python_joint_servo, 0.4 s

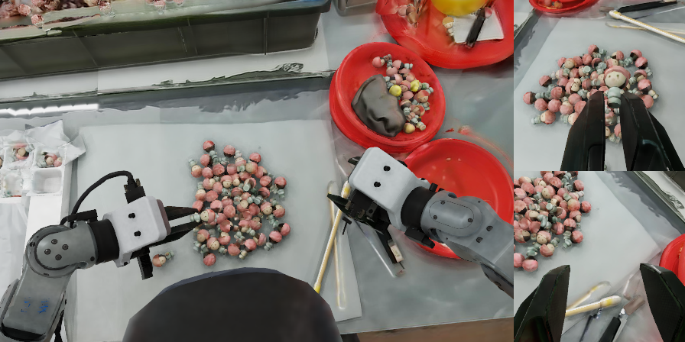R joints 4 -74 -16 -47 61 44 15, 237 -147 116, 58 50 -65, 72 -68 13, 49. L joints -19 56 -5 -35 -29 34 -57, 223 61 106, 18 -85 -50, -98 -14 -11, 10. Camera 98 -4 675, 29 -5 -95, -17 -99 0
right.servo_j([0.075, -1.291, -0.286, -0.824, 1.072, 0.771, 0.254])
right.gripper.move(0.049)
left.servo_j([-0.324, 0.982, -0.086, -0.611, -0.500, 0.598, -0.990])
left.gripper.move(0.010)

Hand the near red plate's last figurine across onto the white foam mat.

right.servo_j([0.067, -1.290, -0.248, -0.866, 1.221, 0.822, 0.035])
right.gripper.move(0.050)
left.servo_j([-0.223, 0.986, 0.013, -0.573, -0.470, 0.539, -1.067])
left.gripper.move(0.000)
